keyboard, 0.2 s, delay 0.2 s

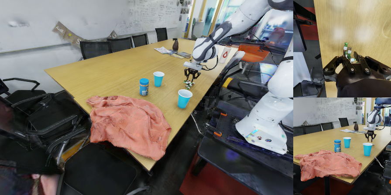R 405 483 889, 0 100 0, -80 0 60, 40. Camera 565, 2 61 79, 100 -4 0

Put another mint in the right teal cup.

> a2 f21 s2 x1
